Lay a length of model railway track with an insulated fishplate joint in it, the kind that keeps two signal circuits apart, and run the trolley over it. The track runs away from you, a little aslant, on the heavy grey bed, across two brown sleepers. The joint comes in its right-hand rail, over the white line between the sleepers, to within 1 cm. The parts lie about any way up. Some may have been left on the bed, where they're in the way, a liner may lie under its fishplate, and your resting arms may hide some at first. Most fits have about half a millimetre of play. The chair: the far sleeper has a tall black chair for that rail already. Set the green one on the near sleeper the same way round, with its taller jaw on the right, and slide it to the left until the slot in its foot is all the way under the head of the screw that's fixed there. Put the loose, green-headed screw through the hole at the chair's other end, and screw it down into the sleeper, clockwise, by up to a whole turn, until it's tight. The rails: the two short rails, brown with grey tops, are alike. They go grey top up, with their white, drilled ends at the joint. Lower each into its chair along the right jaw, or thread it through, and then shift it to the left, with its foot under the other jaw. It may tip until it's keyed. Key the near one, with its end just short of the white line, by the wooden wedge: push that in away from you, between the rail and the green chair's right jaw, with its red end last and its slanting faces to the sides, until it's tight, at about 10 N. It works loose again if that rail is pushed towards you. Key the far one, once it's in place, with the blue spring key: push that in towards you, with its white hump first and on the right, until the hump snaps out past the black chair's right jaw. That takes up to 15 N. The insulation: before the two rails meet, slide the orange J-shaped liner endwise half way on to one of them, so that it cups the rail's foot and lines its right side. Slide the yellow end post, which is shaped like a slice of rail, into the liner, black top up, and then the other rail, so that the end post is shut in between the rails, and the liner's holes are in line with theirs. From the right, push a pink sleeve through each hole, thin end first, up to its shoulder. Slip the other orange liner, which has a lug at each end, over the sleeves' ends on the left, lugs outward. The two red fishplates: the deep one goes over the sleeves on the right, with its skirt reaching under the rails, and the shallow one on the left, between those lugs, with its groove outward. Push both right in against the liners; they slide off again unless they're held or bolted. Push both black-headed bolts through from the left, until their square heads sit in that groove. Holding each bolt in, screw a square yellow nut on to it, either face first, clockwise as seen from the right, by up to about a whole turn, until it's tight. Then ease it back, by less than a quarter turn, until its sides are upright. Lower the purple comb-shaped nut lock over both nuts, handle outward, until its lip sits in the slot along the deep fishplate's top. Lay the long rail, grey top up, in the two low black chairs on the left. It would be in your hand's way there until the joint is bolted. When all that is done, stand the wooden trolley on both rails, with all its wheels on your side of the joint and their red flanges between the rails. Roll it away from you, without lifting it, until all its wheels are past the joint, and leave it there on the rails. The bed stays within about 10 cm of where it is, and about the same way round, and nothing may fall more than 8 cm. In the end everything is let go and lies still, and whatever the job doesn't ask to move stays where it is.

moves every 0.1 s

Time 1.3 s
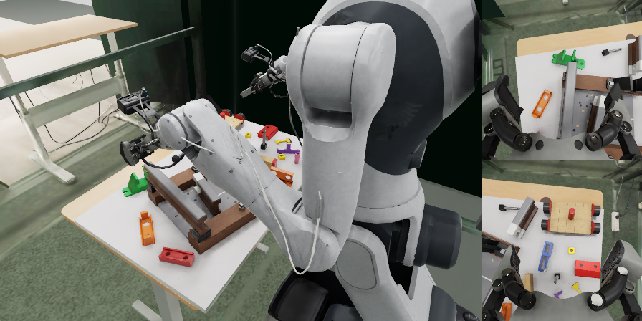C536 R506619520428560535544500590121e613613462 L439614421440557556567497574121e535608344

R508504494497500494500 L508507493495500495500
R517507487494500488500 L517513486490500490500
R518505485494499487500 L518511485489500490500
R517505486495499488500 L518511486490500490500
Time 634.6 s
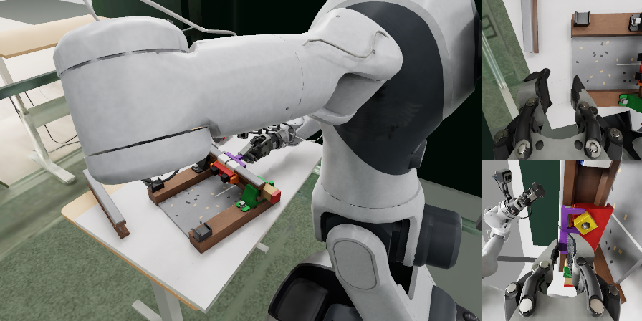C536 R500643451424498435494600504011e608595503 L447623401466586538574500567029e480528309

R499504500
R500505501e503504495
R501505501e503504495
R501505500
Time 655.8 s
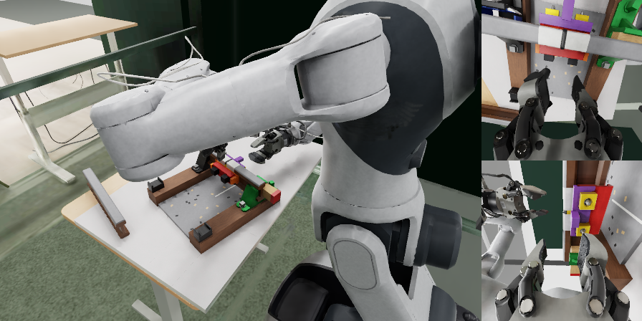C536 R510640451421499438498600500046e618591505 L484632433512596524580505441029e466556343

R514472479500502500500 L490497490503489500500
R510480486 L494498493502493500500
R511484484500502500500 L494497493502492499500
R513483480501504500500 L491497492503489499500
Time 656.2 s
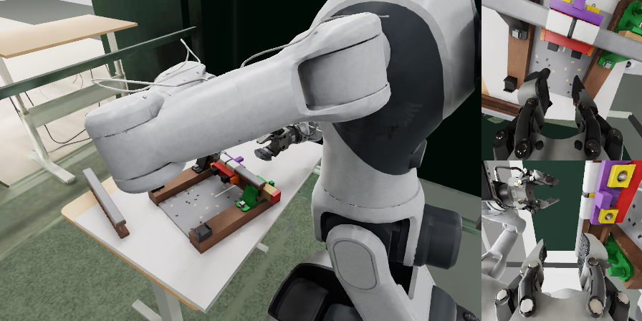C536 R514632444419499441498600501046e624588506 L481631430509595528588506453029e468555336

R517479473500503500500 L488497490503488500500
R513487482 L493498493502493500500
R513500481499501500500 L494498493502493500500
R515511477500503500500 L491497491502489499500
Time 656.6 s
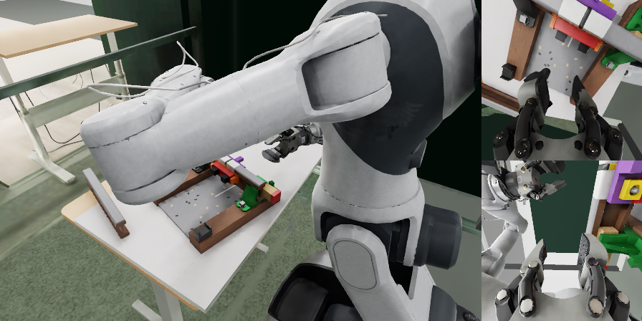C536 R519629436417499444498600501046e628587505 L477630427505595532594507466029e469554330

R518514469499503500500 L488497489502488499500
R511508480 L493498494502493500500
R509514484499502499500 L494498494502493500500
R509523484 L492497492503490500500
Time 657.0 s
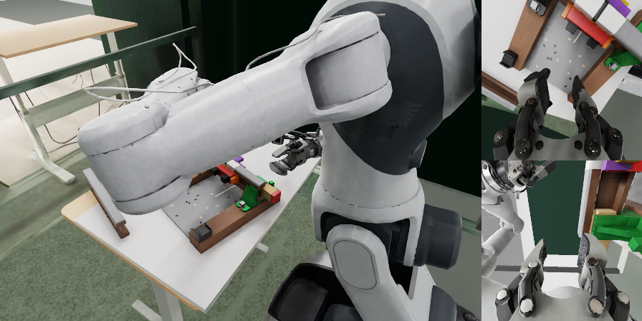C536 R524635428415499447498600501046e630591500 L473629424500594535598508480029e471553325

R513529478500502499500 L489497489503489500500
R507519485 L494498493501493499500
R508518484499502500500 L493498493501492499500
R509523483500503501500 L490497492503489500500
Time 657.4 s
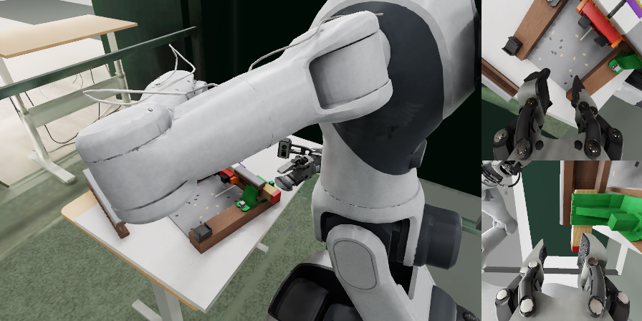C536 R528644421414499450498600502046e630596493 L469628420495593538600508494029e473552320

R512530479500502499500 L489497489503489500500
R507519485 L494498493502493499500
R502507493 L490497491502489499500
L485495486504484500500
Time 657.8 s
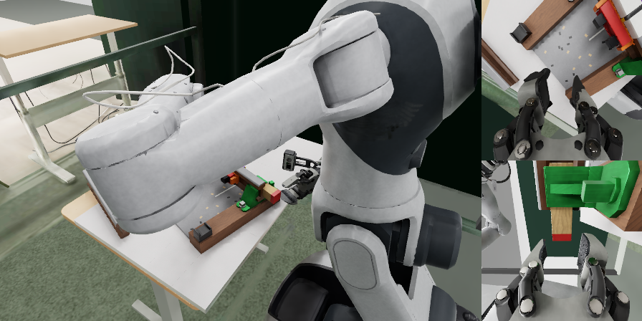C536 R531651416413500450499600502046e630600488 L464627416489591540599507511029e476550315

L482495483504482500500
L483496483504481499500
L482495484504482499500
L482495483504482500500
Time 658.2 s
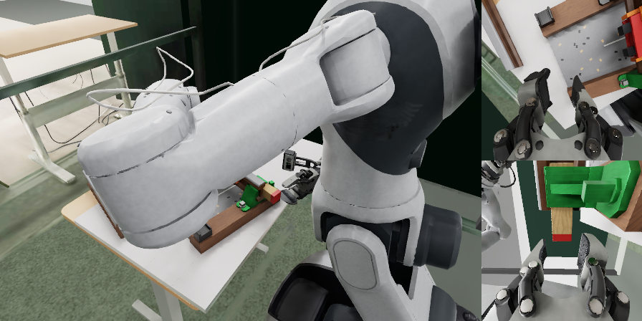C536 R531651416413500451499600502046e630600488 L456625409479589541592504539029e480547309

L490497490502489500500
L493498491501492499500
L490497491503489500500
L488497490503489500500
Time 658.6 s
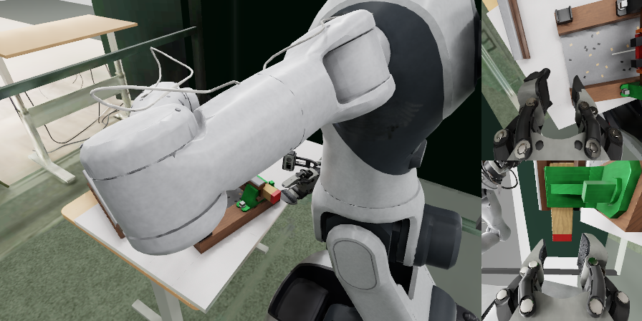C536 R530651416413500451499600502046e629600488 L451624405472588540585503553029e482545306

L495498494501494500500
L495498495501495500500
L495498496502494500500
L494498495501494500500
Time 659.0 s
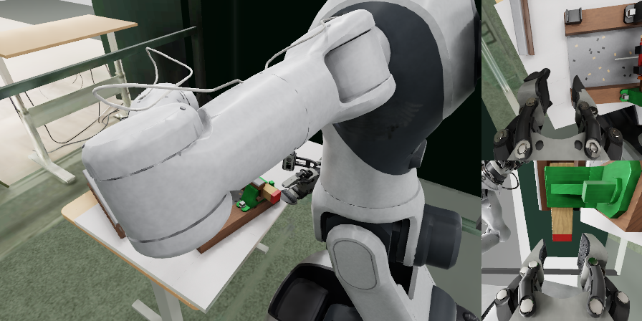C536 R530651416413500451499600502046e629600488 L449623403469587539579501561029e483544304

L496498496501495500500
L495498496501495500500
L495499495501495500500
L496498496501496500500
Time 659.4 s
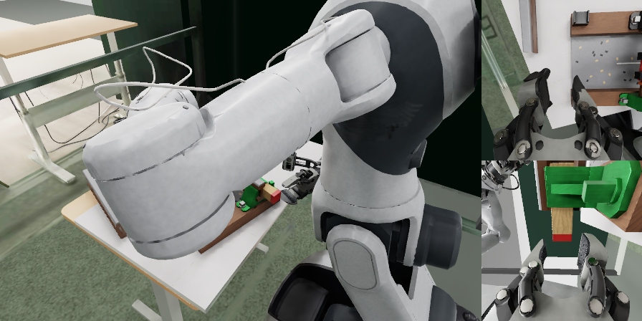C536 R530651416413500451499600502046e629600488 L447623401467587537575500566029e484544304

L498499498
hold
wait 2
R494499497
R490499495
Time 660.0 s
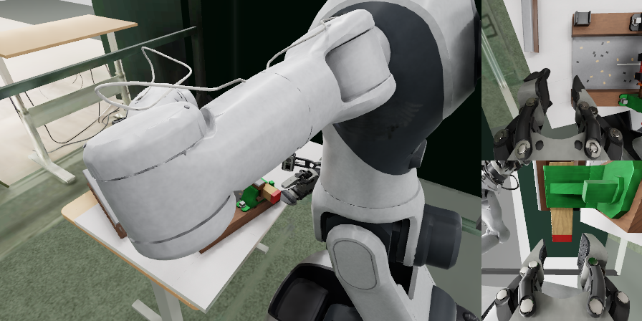C536 R529651415413500451499600502046e629600487 L447623401466586537574500567029e484543303

R488498495
R490499497500500501500
R494499498
R494499498
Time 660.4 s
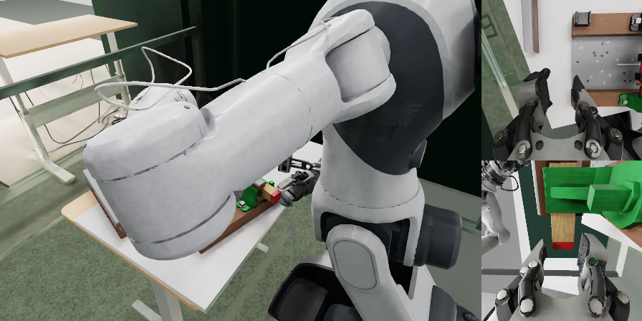C536 R527650414413499451498600501046e627602486 L447623401466586537574500567029e484543303

R493499498
R492500498
R492500498
R494500499
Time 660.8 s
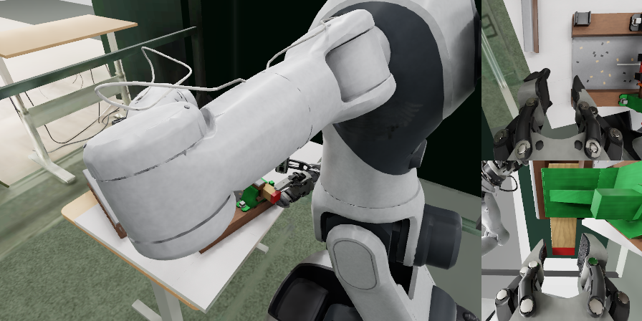C536 R524650413413499451498600501046e626603485 L447623401466586537574500567029e484543303

R496500500
R498500501
R498500501500500500460
R499500501500500500460
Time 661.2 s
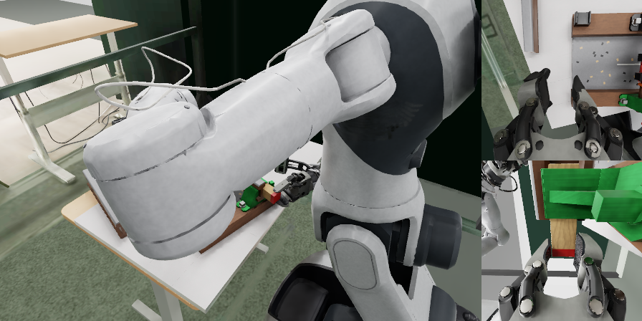C536 R524650412413499451498600501033e626603485 L447623401466586537574500567029e484543303

R499500501500500500467
R498499501500500500469
R498499501500500500469
R499500501500500500469
hold
R499499501
R499499501
hold
R498499501
R498499501
R499500501
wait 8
R498499502
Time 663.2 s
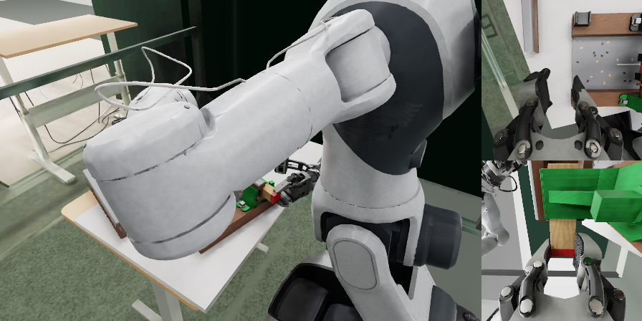C536 R524650412413499450498600501032e626603485 L447623401466586537574500567029e484543303

R497499502
R497500502
R497501502
R497501502
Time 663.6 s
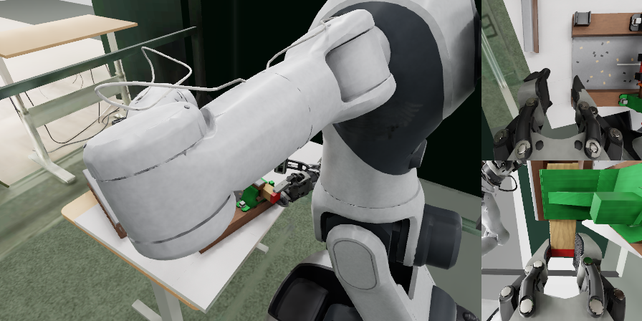C536 R524650412413499450498600501032e625603485 L447623401466586537574500567029e484543303

R497500502
R497500502
R497501502
R497501502
R497500502
R497500502
R498501502
R498501502
R497500502
R497500502
R498501502
R498501502
R497499502
R497498503
R497500503
R497501503
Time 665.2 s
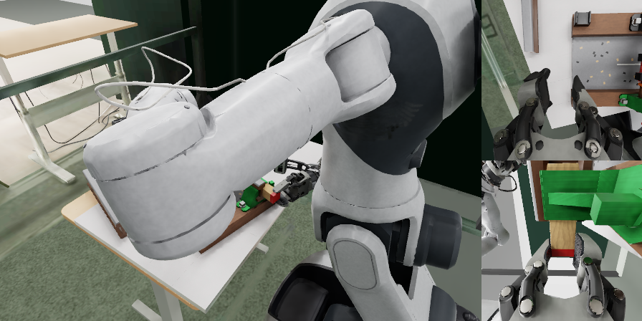C536 R524650413414499450498600501032e625603485 L447623401466586537574500567029e484543303

R497501503
R497500503
R497500502
R497501502
R497501503
R497500503
R497500502
R497501502
R497501503
R497500503
R497500502
R497501502
R497501503
R497499503
R497498503
R497500503
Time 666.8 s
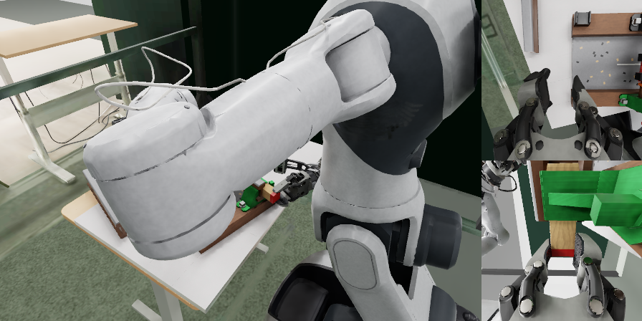C536 R524650413414499450498600501032e625603485 L447623401466586537574500567029e484543303

R497501503
R497501503
R497500503
R497500503
R497501503
R497501503
R497500503
R497500503
R497501503
R497501503
R497500503
R497500503
R497501503
R497501503
R498500502
R499500501
R499500501500501500514
